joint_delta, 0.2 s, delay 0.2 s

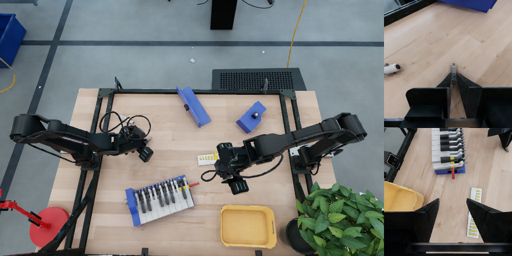R joints 12 88 65 -38 -3 -4, -83 -99 139, -14 46 -88, 96 28 -1, 54. L joints 7 72 13 2 -24 -33, 97 235 14, 47 -44 -76, -68 -73 0, 9. Camera -293 -2 1013, 42 2 -91, 1 -100 -2

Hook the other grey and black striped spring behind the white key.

R500500500500500500501 L499450523425500502491
